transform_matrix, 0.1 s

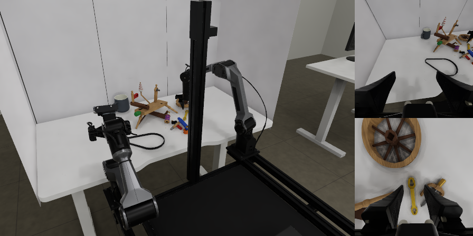R 398 -221 36, 14 -12 -98, -67 -74 -1, 46. L 111 295 190, 84 -6 -54, -10 -99 -4, 100. Camera -711 420 705, 77 -40 -50, -46 -89 0
right matrix: 0.726 -0.674 0.137 0.398 -0.663 -0.739 -0.117 -0.221 0.180 -0.006 -0.984 0.036; gripper: 0.046
left matrix: 0.537 -0.099 0.838 0.111 -0.090 -0.994 -0.060 0.295 0.839 -0.043 -0.542 0.190; gripper: 0.100

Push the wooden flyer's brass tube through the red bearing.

right matrix: 0.545 -0.835 0.082 0.375 -0.831 -0.550 -0.081 -0.231 0.113 -0.024 -0.993 0.048; gripper: 0.071
